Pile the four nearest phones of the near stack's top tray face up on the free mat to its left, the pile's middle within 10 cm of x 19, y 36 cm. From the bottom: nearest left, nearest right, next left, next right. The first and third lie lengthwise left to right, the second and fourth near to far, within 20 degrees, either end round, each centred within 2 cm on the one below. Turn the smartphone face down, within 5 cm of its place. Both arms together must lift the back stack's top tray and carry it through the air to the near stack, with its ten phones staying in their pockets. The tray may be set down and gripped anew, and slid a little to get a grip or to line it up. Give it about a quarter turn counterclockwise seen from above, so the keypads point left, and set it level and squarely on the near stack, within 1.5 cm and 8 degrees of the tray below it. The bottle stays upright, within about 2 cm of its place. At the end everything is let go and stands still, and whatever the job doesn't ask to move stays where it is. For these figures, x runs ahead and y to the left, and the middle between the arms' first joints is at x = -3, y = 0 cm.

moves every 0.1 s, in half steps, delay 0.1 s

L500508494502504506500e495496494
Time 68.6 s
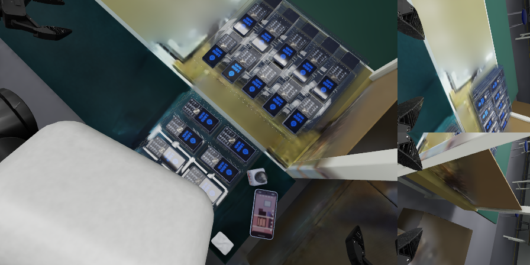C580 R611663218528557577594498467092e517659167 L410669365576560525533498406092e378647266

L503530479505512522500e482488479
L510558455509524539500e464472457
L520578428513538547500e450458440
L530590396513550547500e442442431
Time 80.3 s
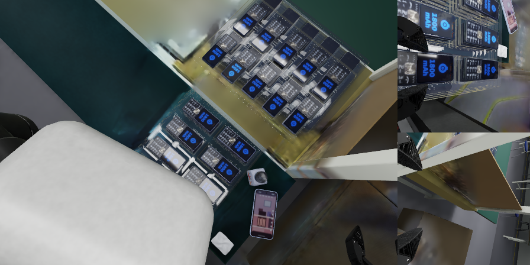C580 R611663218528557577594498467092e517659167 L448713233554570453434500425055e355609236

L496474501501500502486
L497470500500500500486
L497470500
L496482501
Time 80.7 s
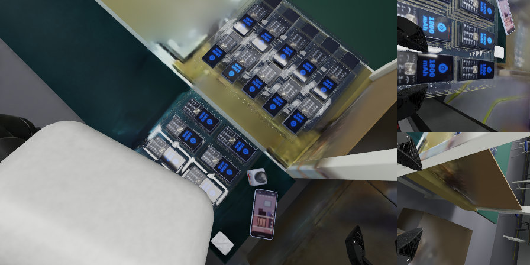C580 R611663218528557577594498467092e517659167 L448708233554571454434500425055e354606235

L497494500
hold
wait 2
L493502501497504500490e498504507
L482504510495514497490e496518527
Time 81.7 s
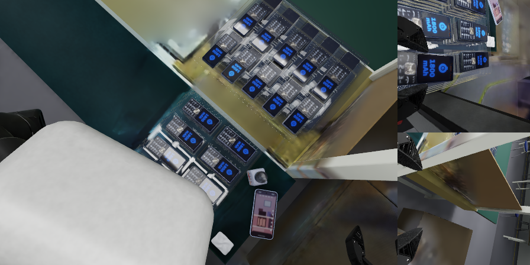C580 R611663218528557577594498467092e517659167 L441705239550562439423500437055e353610246

L465476642510522481490e504532588
L475474628513518484490e505522571
L485482588511510491490e506514547
L495494541506504495490e502506522
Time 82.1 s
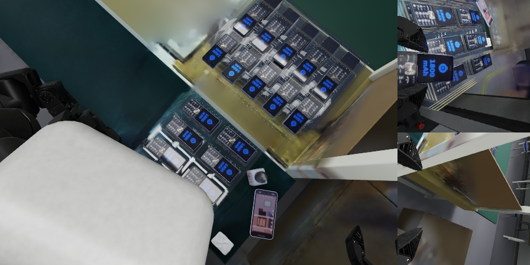C580 R611663218528557577594498467092e517659167 L435699263548559435415512449055e353616260

L496500511
hold
hold
hold
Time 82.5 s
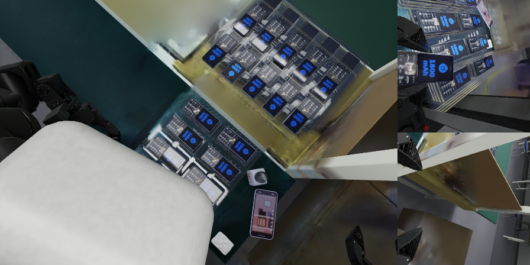C580 R611663218528557577594498467092e517659167 L434699266548559435414514450055e354617263

L502512522500496503490e503508510
L506542573501484510490e514526532
L508574640501470517490e528546558
L508586689502460522490e540554579
L503578706504456523490e545546585
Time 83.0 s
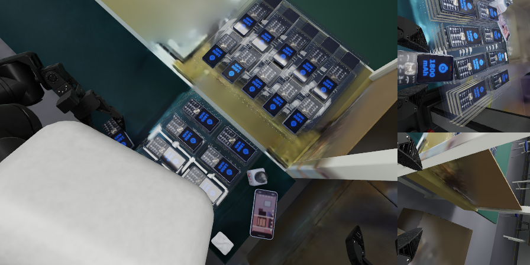C580 R611663218528557577594498467092e517659167 L435709285552564443422507438055e357622270

L499556686503460519490e542532575
L496532626502474512490e530518551
L497512555502490506490e514508522
L499504511
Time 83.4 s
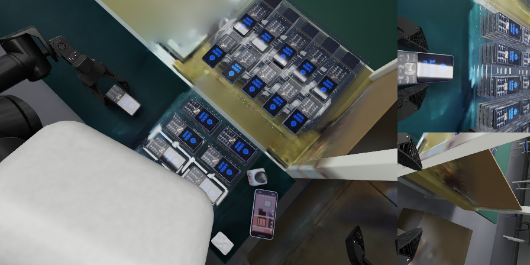C580 R611663218528557577594498467092e517659167 L435719316556570456438500422055e364629283

hold
hold
hold
L501512502e507508502
L501532502e518520506
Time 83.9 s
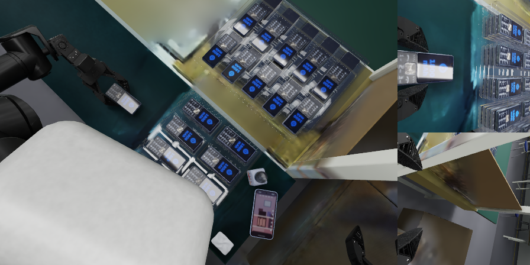C580 R611663218528557577594498467092e517659167 L435719317555571456438500422055e365629283

L500540497e521522509
L500524497e512512505
L500506500
hold
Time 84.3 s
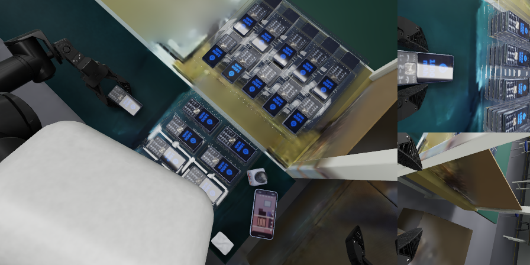C580 R611663218528557577594498467092e517659167 L435724317555571456438500422055e367632284

hold
hold
L500500500500500500514
L500500500500500500510
L500500500500500500508
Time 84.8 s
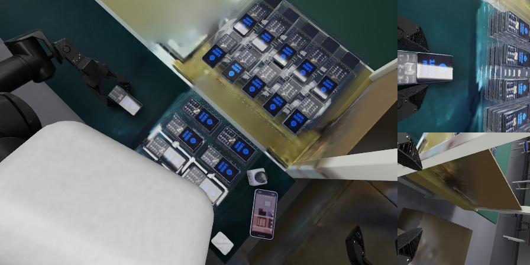C580 R611663218528557577594498467092e517659167 L435724317555571456438500422059e367632284

hold
L500488500
L500476500
L497470500
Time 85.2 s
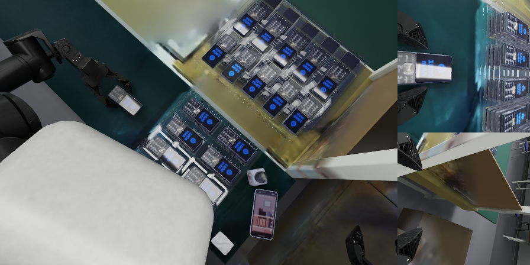C580 R611663218528557577594498467092e517659167 L435723317556571456438500421064e366631284

L497470500
L497470500
L497470500
L497470500
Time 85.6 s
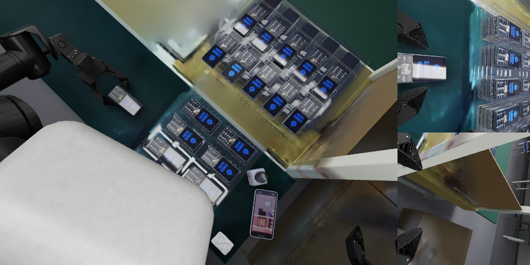C580 R611663218528557577594498467092e517659167 L435717317556571456438500421064e363628283

L499476498
L499488498
L496496498
L497500500
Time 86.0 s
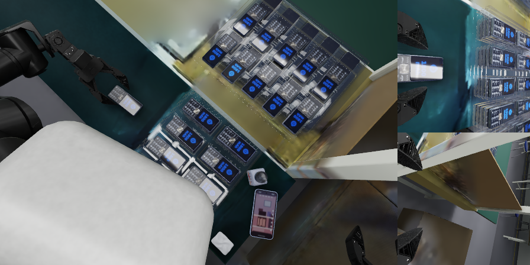C580 R611663218528557577594498467092e517658167 L435713317556571457438500421064e362626282

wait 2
R498506501493496495500e500498487
R495520509476486484500e495490454
R479542525460468471500e494474411
R443568550451450463500e491456377
